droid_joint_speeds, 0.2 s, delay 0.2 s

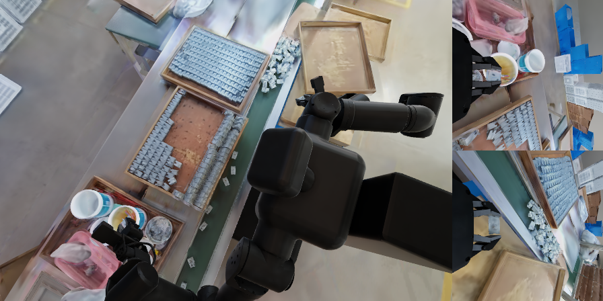R joints 91 -17 -33 -123 -64 -1 -9, 6 -541 75, 52 -41 -75, -62 -78 0, 45. L joints -14 43 14 -122 64 89 10, 469 338 231, 63 -19 -75, -28 -96 1, 26. Camera 136 148 1101, 11 -25 -96, -91 -40 0

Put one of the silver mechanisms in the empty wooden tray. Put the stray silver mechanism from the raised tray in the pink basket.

[-0.04, -0.11, -0.25, 0.51, -0.39, 0.09, 0.26, 1.00, 0.31, 0.44, 0.19, 0.63, 0.38, -0.44, 0.32, 1.00]
